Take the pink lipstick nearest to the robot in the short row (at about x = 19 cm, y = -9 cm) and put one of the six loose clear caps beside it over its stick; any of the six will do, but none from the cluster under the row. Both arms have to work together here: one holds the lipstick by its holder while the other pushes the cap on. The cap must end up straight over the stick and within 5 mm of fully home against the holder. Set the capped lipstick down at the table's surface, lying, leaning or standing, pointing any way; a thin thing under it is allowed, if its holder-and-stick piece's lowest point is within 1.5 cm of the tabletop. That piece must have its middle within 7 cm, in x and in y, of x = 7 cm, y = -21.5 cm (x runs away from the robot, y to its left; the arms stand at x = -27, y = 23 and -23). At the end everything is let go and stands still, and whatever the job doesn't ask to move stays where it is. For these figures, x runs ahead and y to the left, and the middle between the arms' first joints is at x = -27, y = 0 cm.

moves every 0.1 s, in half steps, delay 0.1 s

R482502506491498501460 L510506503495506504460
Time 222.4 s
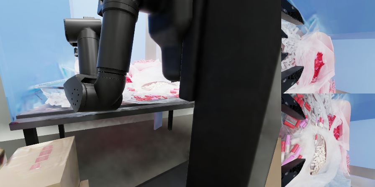C515 R550540474439528574578501563083e631489362 L427505463466526590594499535082e469533348

R464502511485494503460 L521510505491512504460
R440494519480492507460e538552566 L532516506485520506461
R430496523475490506473e540572592 L536516509481524509474e428474493
R443492517482490503490 L525510507488516507491e437476489
R448488523482492503500 L522512506487516509500
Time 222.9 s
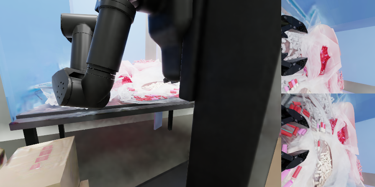C515 R537542477434540564573517566039e635500375 L434509464478535591598507521041e460530348

R439500522474492502500e486594599 L533518508484522509500
R454490526486494501500e497568594 L526514508488518507500
R454494529484492499500 L526514508486518508500
R442508525472492498500 L537520507481522509500e431458513
R461494531487496499500 L526510506488516507500e441462504
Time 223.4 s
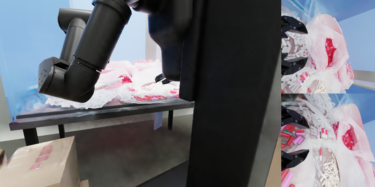C515 R523545479430554547569534565039e628518396 L442513466492546588599515501041e448523350

R462496533486498498500e451546600 L522510506488516507500
R451514521470494492500e434548630 L533518508481522509500
R443514534470492490500 L543522511478528511500e435444530
R443514537470494490500 L541518512479528513500e432434529
R447520526468494486500e466486641 L539520509479528513500
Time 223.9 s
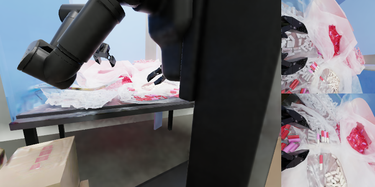C515 R512547485432567530568544559039e611530424 L451518467504559580596521479041e434512356

R452524523468492484500e487468638 L541520509478528511500
R461530518469492478500 L541522509478528511500
R462528515469492478500 L541520512479528513500e458430548
R478518511483496487500 L520512507489516508500e468442524
R485518511486496488500e492466557 L516508505490514507500
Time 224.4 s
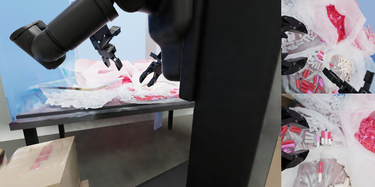C515 R502552489441581508572547551039e603523451 L462523469516572567586523455041e424499366

R486520505484496485500e494458566 L521514505488514507500
R488518511485496483500 L525512507488516507500
R491512501490496490500 L515506507494510505500e481454519
R495510504493498490500 L509504506494508505500e482450513
R494510502493498490500e499468536 L507508502492508506500
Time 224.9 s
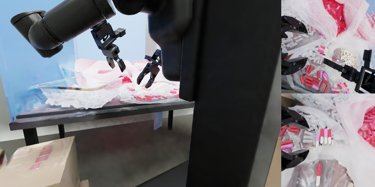C515 R500556490450587497575545548039e599517463 L466526470520579558580522444041e421490372

R492508503491498491500e499464540 L512506503494508505500
R499510506493498490500 L512504503495508504500
R497512502493498490500 L511506505492508503500e489458515
R497510502494498492500 L511506505494508505500e489452515
R496506501495498496500e497470527 L502502503496504505500
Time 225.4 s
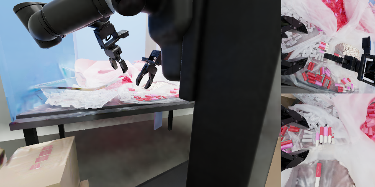C515 R499558490457590490578543547039e597511469 L470527471521583552575521437041e419483376

Re506474522
R504502505 Le496490498
Le496490498
L496500501
hold
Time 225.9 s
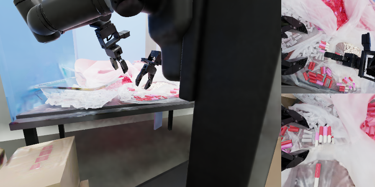C515 R499558491457590489578543546039e597508471 L470528471521583551574521436041e418479377

hold
hold
hold
R498508497500498497481
R495516494500498497481
R494520492500498500485
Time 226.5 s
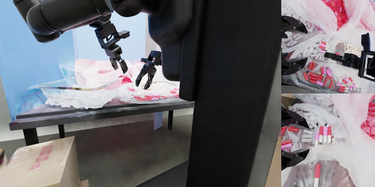C515 R498559490458590489578542547026e597508472 L470528471521583551574521436041e418479377

R495520494500498500493e502496503
R498520494e504494505
R498520497
R498520497
R498518497
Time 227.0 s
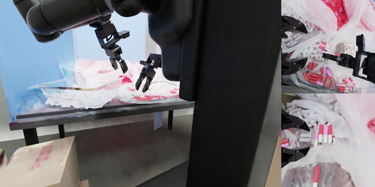C515 R497564489458590489577542548020e597508472 L470528471521583552574521436041e418479377

R500516497
R500514497
R503510498
R506506501500500497500
R508504504506500491500
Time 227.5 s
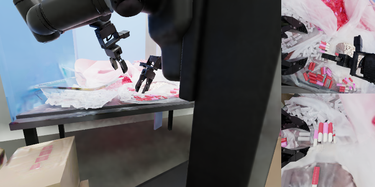C515 R497566489458590488577542548020e596509471 L470528471521583552574521436041e418479377

R512504506509500486500
R510504503511500482500
R507504502512500479500
R503504500514498478500e481476521
R502504499514498478500e482470526
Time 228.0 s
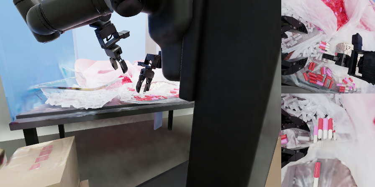C515 R499567490473596497583524550019e592508473 L470528471521583552574521436041e418479377

R502506499517498475500
R496506495517498473500
R489504491513498481500
R486502491507500490500e473474517
R493502498504500495500e492466523
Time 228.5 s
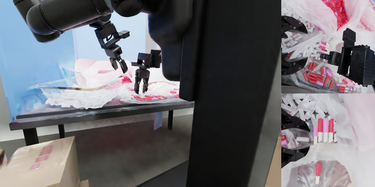C515 R498568490491599508586503552020e584504476 L470528471521583552574521436041e418479377

hold
hold
hold
hold
R502500499500500500481 L500500500500500500477
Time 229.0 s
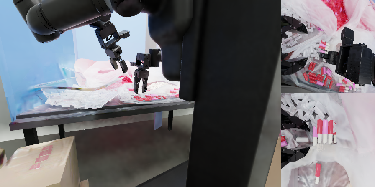C515 R498568490492599509585502553020e584501478 L470528471521583552574521436041e418479377

R502500499500500500481 L500500500500500500477
R499500498500500500486 L500500500500500500481
R499500498500500500487 L500500500500500500492
R499500498500500500487
hold
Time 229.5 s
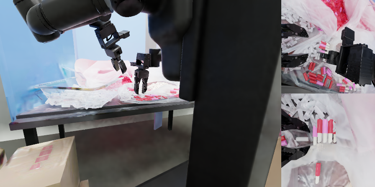C515 R498568490492599509585502552014e584500479 L470528471521583552574521436019e418479377

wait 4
R500482500
R500462500
R508444514500510510490 L515502507497502502500
R518438524497520520490e569458519 L528506514495504506500e509476543
R524454527496524525490e586456516 L552512524493508510500e523470575
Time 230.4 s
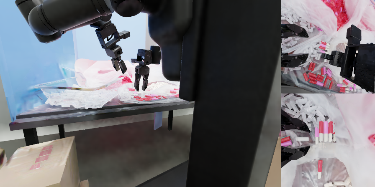C515 R500559491487599507588508546014e590498479 L472528472520584550573521435018e421478383

R524468527498524524490 L557518530492510516500
R524480520498524524490 L562528531489512518500
R524482520496526525490 L560534531489510518500
R523484518496526525490 L554542530489510518500e556472583
R523486521496526525490e572480480 L550548528487510517500e554462574
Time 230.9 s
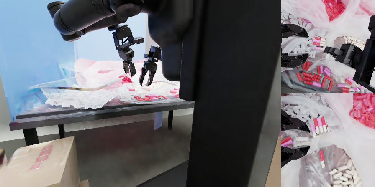C515 R506554497467594510592530525014e610492478 L486536480511591541564525428018e431475403

R523488521496526525490e569478479 L534554530489510518500
R525490521495526524490 L530560528489510518500
R525492517495524524490 L522566524490508517500
R522492516496522522490 L519562519492508516500e549476541
R515494511498514514490 L510544510494506512500e533468528
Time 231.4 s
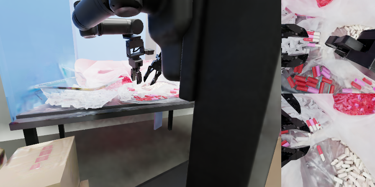C515 R511551502450585516586550503014e625488472 L493550487500595532555527421018e444470416

R511496509498512511490 L500532507494504509500
R508494511498512511490 L499532508496502508500
R511496509498512511490 L502532506498504507500
R509494509499510508490 L505528504498504504500e518490511
R508496507499508506490 L504524502497502502500e517488510
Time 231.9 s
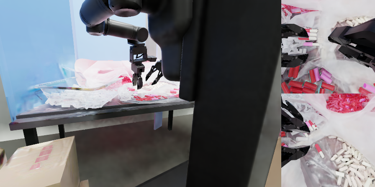C515 R514551504445581520582557494014e631485469 L494558489496595529551527418018e450467421

R504496505499504506490 L500512503
R508496507499506508490 L501506502
R509496513498510511490
R512496513498514511490
R513496511498514511490
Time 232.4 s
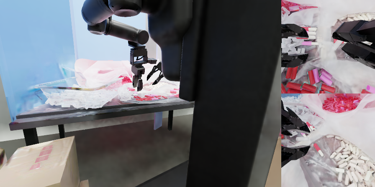C515 R516550506440577523576564486014e634483467 L493559490495596529551528418018e451465422

R508496507499508508490 Le505488504
R502498503 Le505488504
R500496503
R500496503
R500496503
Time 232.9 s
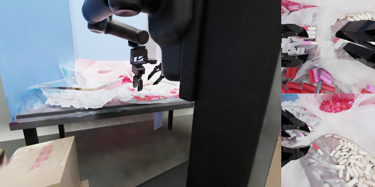C515 R517550507438575525573566483014e636481466 L494560490495596529551527418018e452464422

R501496504
R501496504
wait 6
L498506501501502502500
L498514504502504503500
L498514501
L500516497504502502500
L502520499508502504500
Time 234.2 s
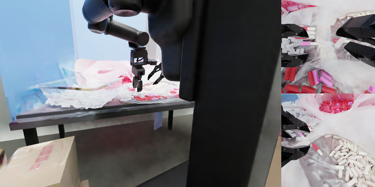C515 R517550507438574525573566483014e636481466 L493561491493595532548531418018e452466422

L500520497509500506500
L499518498509500506500
L499512498510500507500
L497510500513500508500
L498510497513500508500
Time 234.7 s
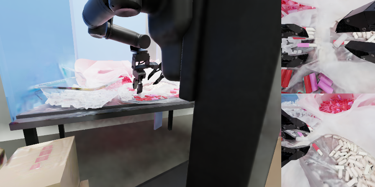C515 R517550507438574525573566483014e636481466 L493564492487590543546544422018e452470421

L496510498510500507500
L496508498505500504500
L497508500504500502500
L498508497
L501510494
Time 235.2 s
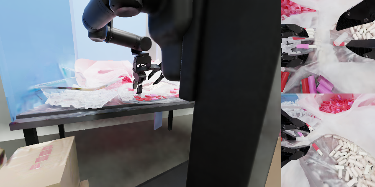C515 R517550507438574525573566483014e636481466 L492564494484586549544551426018e452473421

L501510492e502494503
L503512490496500498500e502492503
L502512486492500499500
L504510482490500497500
L506510478489500495500
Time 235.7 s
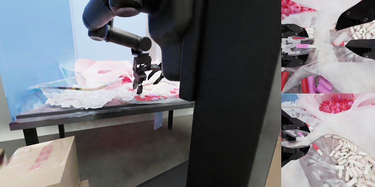C515 R517550507438574525573566483014e636481466 L493565493485587547545548425018e452472421

L506508481489500495500
L502500489492500496500
L498494494492500496500
L498494497
L495496504
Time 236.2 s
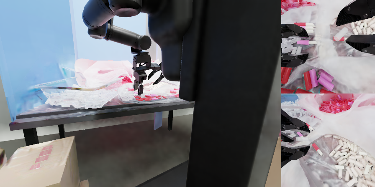C515 R517550507438574525573566483014e636481466 L494565490488590541546542422018e452470421

hold
hold
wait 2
L496498501504500502500
L492496503505498504500
L495498504505500504500
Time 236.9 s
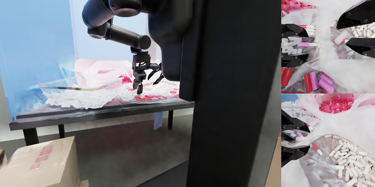C515 R517550507438574525573566483014e636481466 L492564491486589543545545423018e452470421

L496502505
L498504504
L497506502
L497508502
L498508501
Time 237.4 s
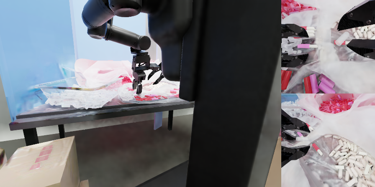C515 R517550507438574525573566483014e636481466 L491565493486588545545546423018e452471421

L500508500
L503510498
L503508498
L503504498
hold
